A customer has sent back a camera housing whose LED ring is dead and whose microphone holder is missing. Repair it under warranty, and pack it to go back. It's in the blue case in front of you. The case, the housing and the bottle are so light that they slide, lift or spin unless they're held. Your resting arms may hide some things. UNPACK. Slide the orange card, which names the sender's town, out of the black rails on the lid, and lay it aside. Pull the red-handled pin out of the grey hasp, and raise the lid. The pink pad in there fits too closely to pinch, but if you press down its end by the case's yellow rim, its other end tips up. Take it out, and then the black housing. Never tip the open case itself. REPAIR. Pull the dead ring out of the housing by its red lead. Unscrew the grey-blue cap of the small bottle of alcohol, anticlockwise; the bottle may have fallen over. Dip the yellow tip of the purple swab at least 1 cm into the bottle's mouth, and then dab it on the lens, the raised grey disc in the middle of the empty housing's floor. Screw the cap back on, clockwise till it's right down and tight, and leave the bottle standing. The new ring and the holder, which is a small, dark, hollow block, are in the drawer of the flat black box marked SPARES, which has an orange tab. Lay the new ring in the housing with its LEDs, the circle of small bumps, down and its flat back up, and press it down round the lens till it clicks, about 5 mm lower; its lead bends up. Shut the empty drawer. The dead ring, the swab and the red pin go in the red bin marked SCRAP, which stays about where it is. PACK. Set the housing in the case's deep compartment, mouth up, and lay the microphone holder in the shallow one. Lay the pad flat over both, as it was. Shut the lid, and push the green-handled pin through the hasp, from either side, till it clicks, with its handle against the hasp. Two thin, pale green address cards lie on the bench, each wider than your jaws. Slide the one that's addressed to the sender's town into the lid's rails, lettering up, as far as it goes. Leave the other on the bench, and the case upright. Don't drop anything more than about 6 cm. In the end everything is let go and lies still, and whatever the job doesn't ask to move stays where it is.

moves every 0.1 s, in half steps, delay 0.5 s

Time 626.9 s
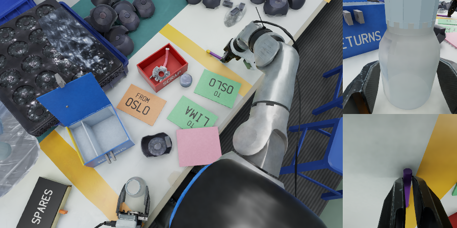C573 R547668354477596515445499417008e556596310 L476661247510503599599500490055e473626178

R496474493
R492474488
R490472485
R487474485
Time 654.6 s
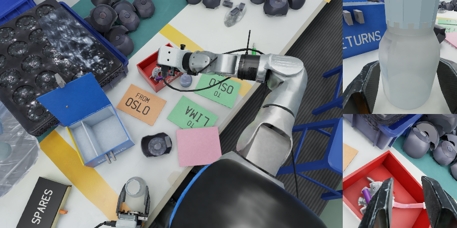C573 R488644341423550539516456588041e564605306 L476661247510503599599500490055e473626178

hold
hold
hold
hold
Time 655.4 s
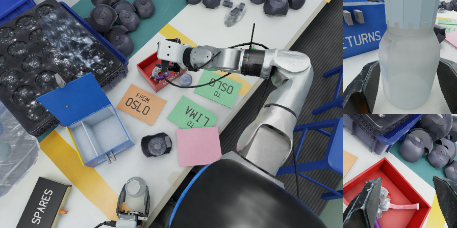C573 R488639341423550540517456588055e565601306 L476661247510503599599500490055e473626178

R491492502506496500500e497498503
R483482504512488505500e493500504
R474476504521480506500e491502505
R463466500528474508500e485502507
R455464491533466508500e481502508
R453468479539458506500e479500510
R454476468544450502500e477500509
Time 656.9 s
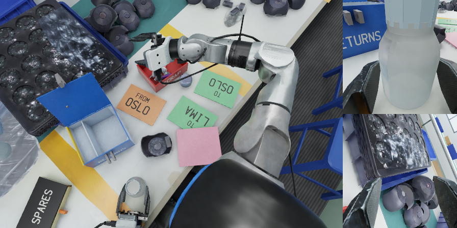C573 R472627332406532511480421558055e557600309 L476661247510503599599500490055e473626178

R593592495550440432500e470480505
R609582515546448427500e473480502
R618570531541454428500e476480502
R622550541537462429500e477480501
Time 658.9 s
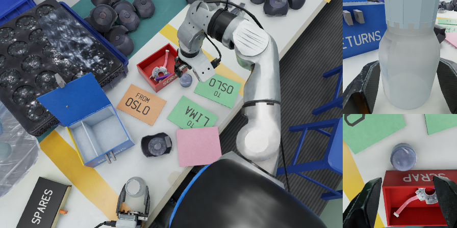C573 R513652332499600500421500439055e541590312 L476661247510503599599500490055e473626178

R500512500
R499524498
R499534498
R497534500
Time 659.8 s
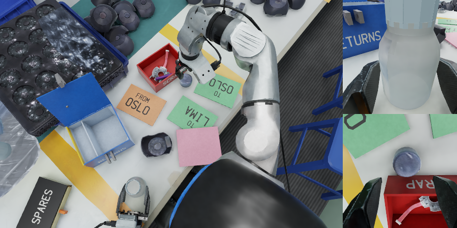C573 R514656332501600500420501439055e540591312 L476661247510503599599500490055e473626178

R498532504
R497530503
R501520504
R501512504
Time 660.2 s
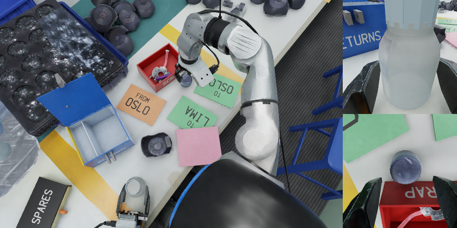C573 R514662332501600500421500439055e539594312 L476661247510503599599500490055e473626178

R500506503501502502475
R501504502501502502475
R501502502498500501486
R503500500500500500489
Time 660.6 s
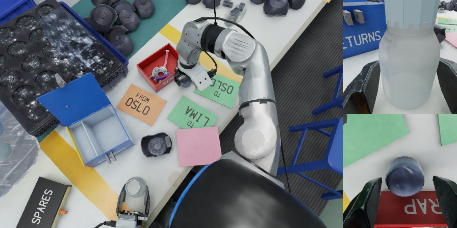C573 R513666332500600500421500439055e538597312 L476661247510503599599500490055e473626178

R503500500500500500489
R500500500500500500489
R501488502
R501476502
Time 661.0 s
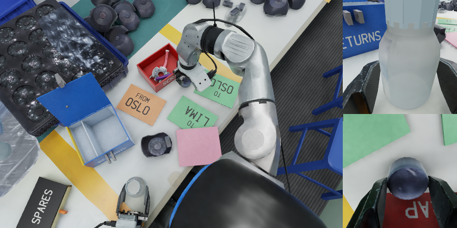C573 R513667332500600500421500439042e538597312 L476661247510503599599500490055e473626178

R499468498
R498466494
R499466496
R498466494
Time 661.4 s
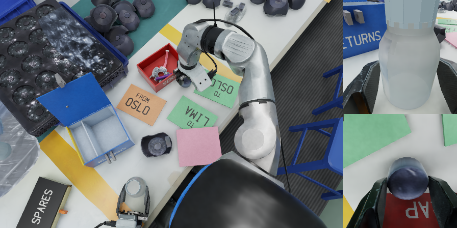C573 R514667332500600500421500439042e539597312 L476661247510503599599500490055e473626178

R496470495
R498470494
R499468496
R500466497
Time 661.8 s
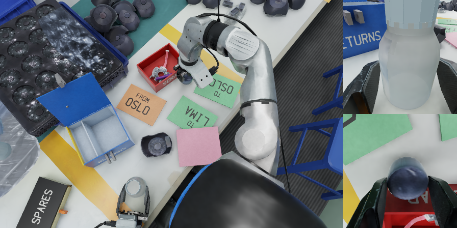C573 R514662333500600501420501439042e540594312 L476661247510503599599500490055e473626178

R500476494
R502488496
R500496497
hold
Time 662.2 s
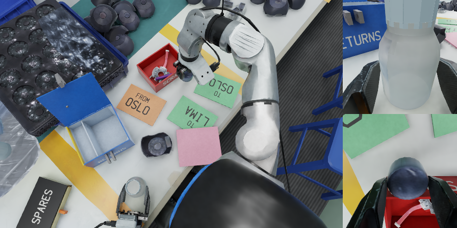C573 R514656333500600501421501439042e540592312 L476661247510503599599500490055e473626178

hold
R490498495498498501490e497498500
R470496483498490504490e487500500
R440494467495478507490e470500499
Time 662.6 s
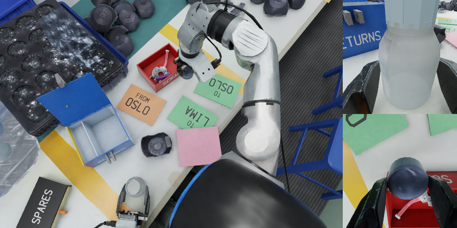C573 R514653333500600501421500439042e541590312 L476661247510503599599500490055e473626178

R408490444493464511490e453500498
R386484421492452512490e437498493
R378478399492444512490e427496486
R375470378492436512490e420492476
R382464358495432512490e415486465
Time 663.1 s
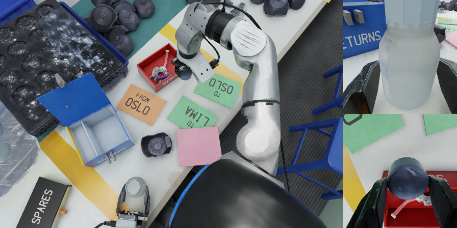C573 R511652331499600500423500436042e539590312 L476661247510503599599500490055e473626178

R396460344496426511490e414480455
R416458333499424508490e415476443
R440462331502424506490e420476431
R465464333505424503490e431474425
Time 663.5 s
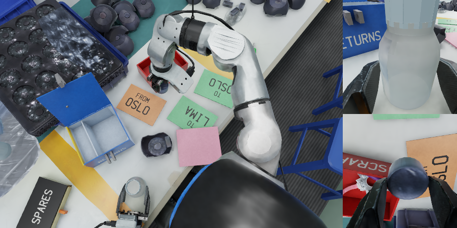C573 R491650316494600494446492416042e527590309 L476661247510503599599500490055e473626178

R487472343508426501490e440474420
R507480357510432499490e451478418
R521488377510438497490e464482423
R528494397510446497490e474486430
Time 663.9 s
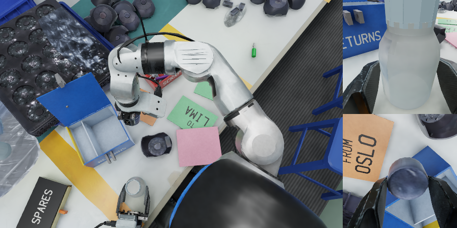C573 R472644288492599490491489401042e511587300 L476661247510503599599500490055e473626178

R531498419510456497490e482488439
R527498443507468496490e488492455
R519500463504480499490e494496471
R509498482502490499490e497498487
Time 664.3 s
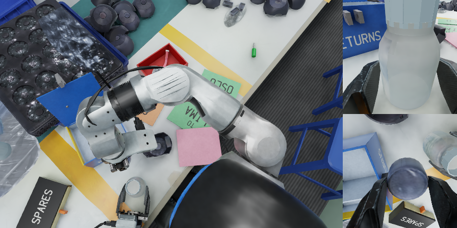C573 R470639261496600493536495407042e500582286 L476661247510503599599500490055e473626178

R504498492
R500498494
R502498496
R502498496
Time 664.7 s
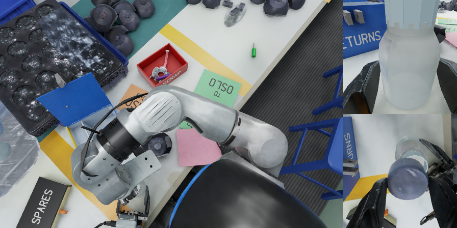C573 R475639247499600500560500420042e497581275 L476661247510503599599500490055e473626178

R502498496
R500498497
hold
hold
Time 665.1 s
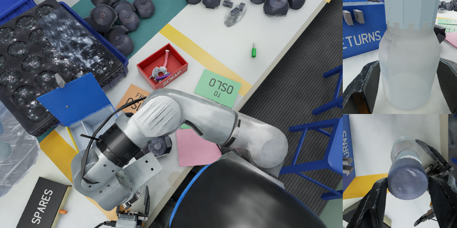C573 R476639246500600500561500421042e496580274 L476661247510503599599500490055e473626178

hold
R500506500
R500514500
R498518501
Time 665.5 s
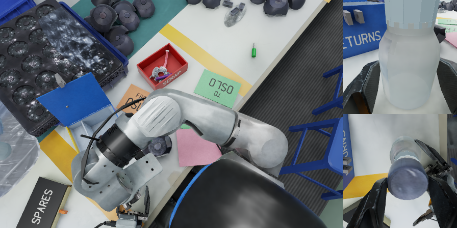C573 R476639246500600500561500421042e496580274 L476661247510503599599500490055e473626178

R498520501
R500518500
R501516502
R500516503e500498497
R498514501e500496497
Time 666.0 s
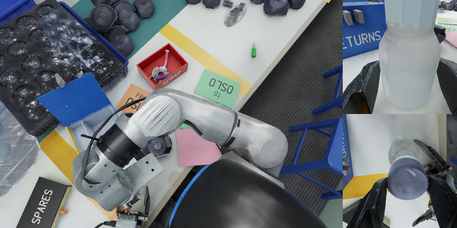C573 R476641246500600499561500421042e496581274 L476661247510503599599500490055e473626178

R500514503
R500514503
R500516503
R500516503
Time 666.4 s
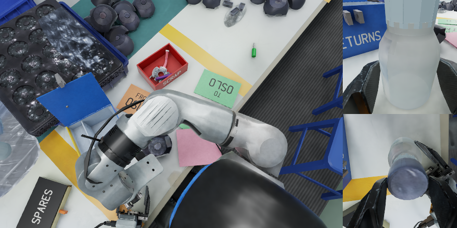C573 R476643246500600499561500421042e496583275 L476661247510503599599500490055e473626178

R500516503
R500514503
R500514503
R500514503e499498496
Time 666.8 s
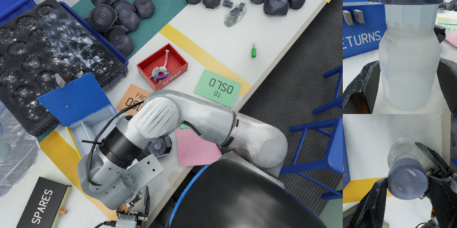C573 R476644246500600499561500421042e496583274 L476661247510503599599500490055e473626178

R500514503e500496494
R500510503503542500490
R500508503500584500490
R501508502499616498490
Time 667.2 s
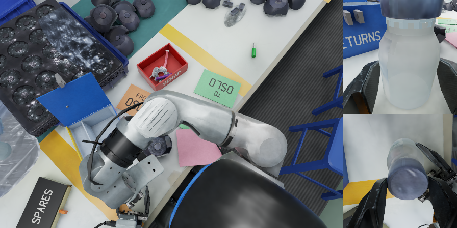C573 R476646246500600499561500421042e496584275 L476661247510503599599500490055e473626178

R501506502499622498490
R501506502499622498490
R500506503499622498490
R500506503500622500490
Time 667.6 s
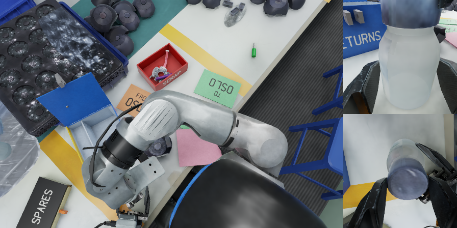C573 R476647246499600500545500411042e496581275 L476661247510503599599500490055e473626178

R500506503500622500490
R501506504500622500490
R500506506500622500490
R500504506500580500490
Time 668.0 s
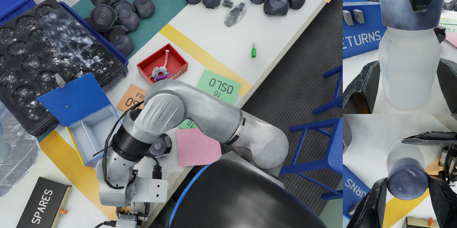C573 R476648245499600500484500401042e498577277 L476661247510503599599500490055e473626178

R500504506501540502490
R495504507501514502490
R495504507501508502490
R495504507
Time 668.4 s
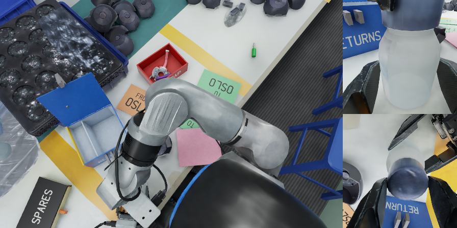C573 R477648244500600500417500444043e499575276 L476661247511503599599500489055e473626178

R495504507
R495504507
R495504507
R495504504
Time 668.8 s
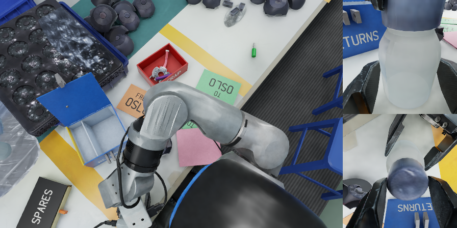C573 R477648244500600500410500457042e498575275 L476661247512503599599500488055e473626178

R495502504
R497502505
R497502505
R495502504
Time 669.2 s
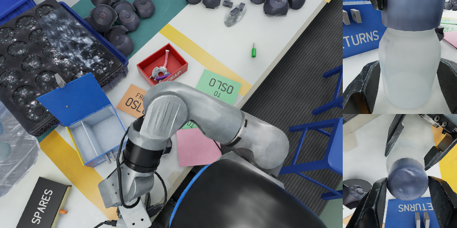C573 R477648244500600500409500458042e498575275 L476661247511503599599500489054e473626178

R497502505
R497502505
R497502505
R495502504
R497502503501502502514
R498502504500502500514
R504502499500498497509 L501500502502500499529
R504498492497494497500 L503500500502502499529
R502498496 L504494502504502499519
R502498496 L505488503506504500500
R502498496 L504490505
L504492505
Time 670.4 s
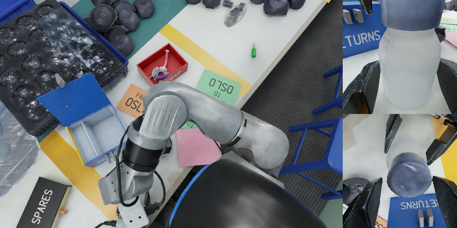C573 R476648246500600501407500462054e498576275 L476662247510504599600500490058e473626178

L503494503
R500490497 L501490492
R500480497 L497484481
R500474497 L496482474
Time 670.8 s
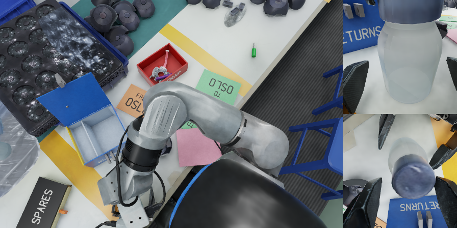C573 R476648245500600501408500461055e498576275 L476662246509505599600499491081e473626178

R500474497 L498484470
R503474497 L497486469
R503474497 L495484470
R503474497 L495484470
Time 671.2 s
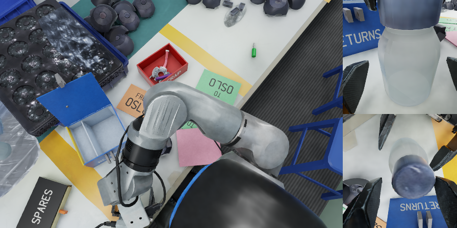C573 R476648245501600501408501461055e498575275 L476661246510503599599500490081e473626178

R502478496 L495486473
R502486496 L491490477
R502492496 L488492479
R499496498 L486496480
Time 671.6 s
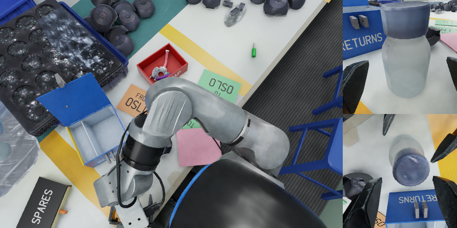C573 R476643246499600501408500460055e500573275 L475658241511503599599501489081e473622175

L483498483
L483498483
L483498483e508492488
L484498485e511492488
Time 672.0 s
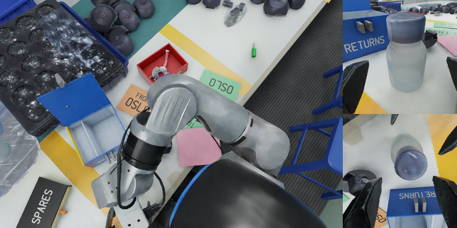C573 R476640245500600501409500459055e501571275 L474654237511502599599500489081e473619174

L482498489
L484496493
L488500489
L488500489
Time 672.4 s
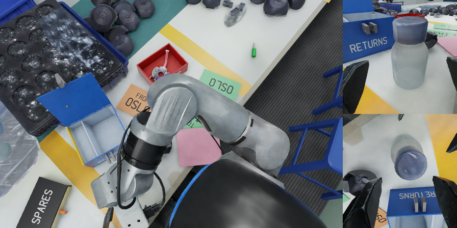C573 R476640245500600501409500460055e501571275 L473653235511502599599499489081e473618173

L490498488
L488500489
L488500489
L488500489e509494489
